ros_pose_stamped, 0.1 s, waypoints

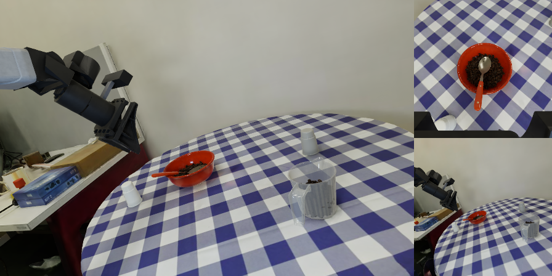R 497 98 182, 61 -8 -79, -17 -98 -3, 42. Camera 140 -404 339, 76 57 -31, 49 -82 -30
pose: {position: {x: 0.4965, y: 0.0980, z: 0.1817}, orientation: {x: 0.941, y: -0.088, z: 0.327, w: 0.014}}
gripper: {position: 0.0420}

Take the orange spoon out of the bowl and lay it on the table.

pose: {position: {x: 0.4996, y: 0.1037, z: 0.1558}, orientation: {x: 0.948, y: -0.092, z: 0.305, w: 0.025}}
gripper: {position: 0.0431}
